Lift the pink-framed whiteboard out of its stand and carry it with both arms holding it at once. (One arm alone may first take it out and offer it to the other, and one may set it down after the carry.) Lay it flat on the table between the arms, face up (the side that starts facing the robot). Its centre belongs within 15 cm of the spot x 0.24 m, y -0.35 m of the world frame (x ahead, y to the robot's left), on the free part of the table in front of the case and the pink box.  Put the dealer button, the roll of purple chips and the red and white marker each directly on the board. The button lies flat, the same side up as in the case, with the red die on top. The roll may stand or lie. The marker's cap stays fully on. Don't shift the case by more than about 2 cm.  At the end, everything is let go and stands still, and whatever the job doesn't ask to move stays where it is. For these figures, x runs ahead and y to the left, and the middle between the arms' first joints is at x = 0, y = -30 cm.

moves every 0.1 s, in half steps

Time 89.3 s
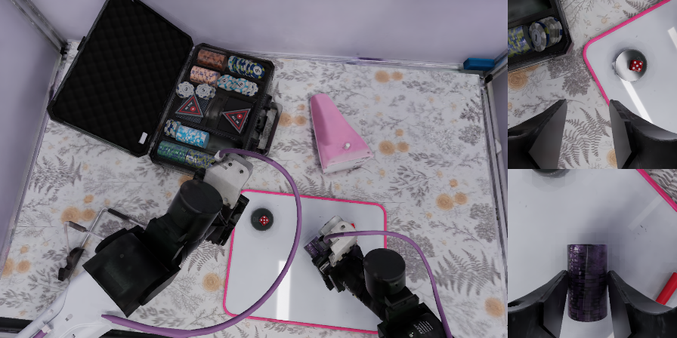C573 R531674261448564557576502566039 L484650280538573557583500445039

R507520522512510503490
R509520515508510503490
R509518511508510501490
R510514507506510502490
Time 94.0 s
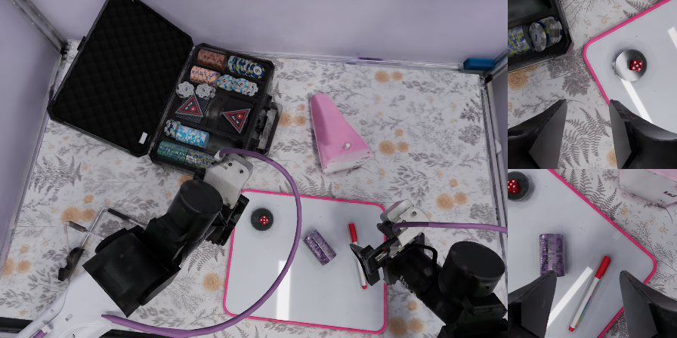C573 R549651266453559566581499558062 L484650280538573557583500445039

R492502476492488501500
R491494487496492502500
R494490494
R494488496
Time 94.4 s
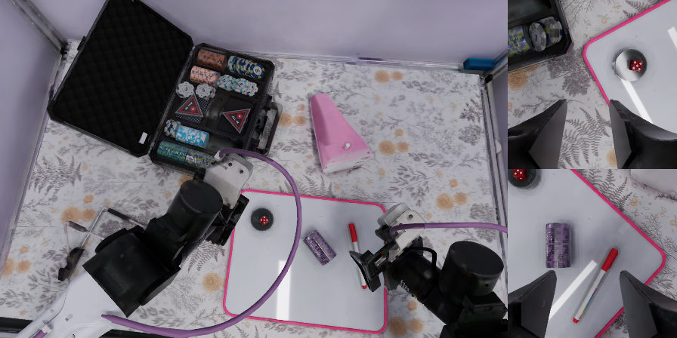C573 R548652263451561562579501561062 L484650280538573557583500445039

R494486500
R496488500
R498492500
hold
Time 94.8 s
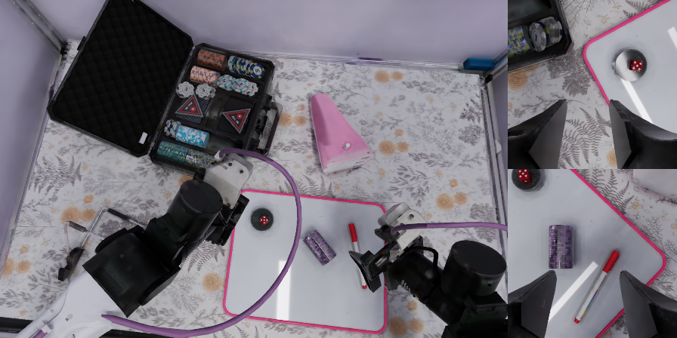C573 R548651263450560562579502562062 L484650280538573557583500445039

hold
hold
hold
hold
hold
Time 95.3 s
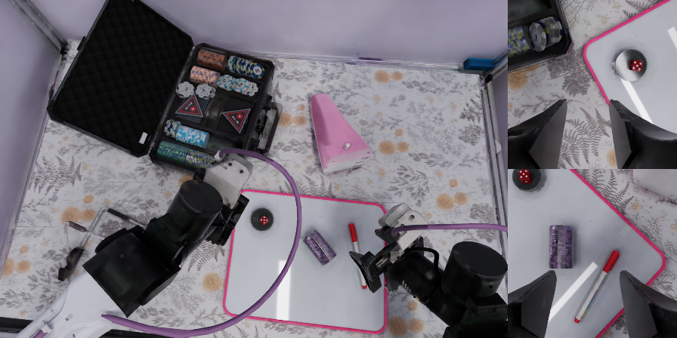C573 R548650263450560562579501562062 L484650280538573557583500445039

hold
hold
hold
hold
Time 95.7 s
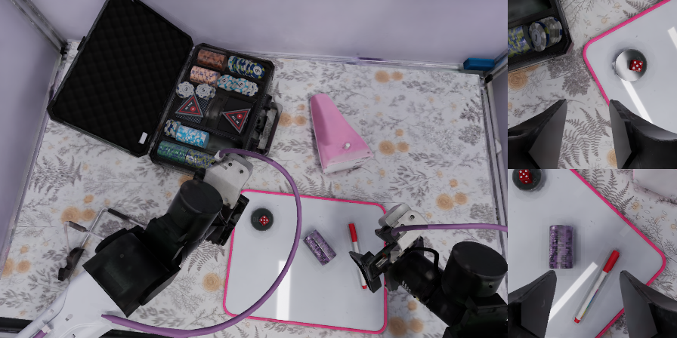C573 R548650263450560562579501562062 L484650280538573557583500445039

hold
hold
hold
hold
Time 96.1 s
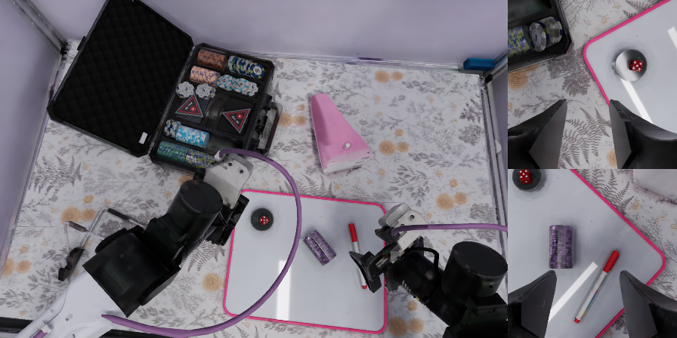C573 R548650263450560562579501562062 L484650280538573557583500445039

hold
hold
hold
hold
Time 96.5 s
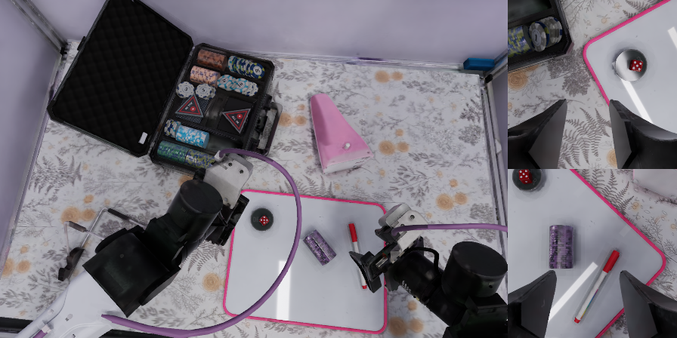C573 R548650263450560562579501562062 L484650280538573557583500445039

done
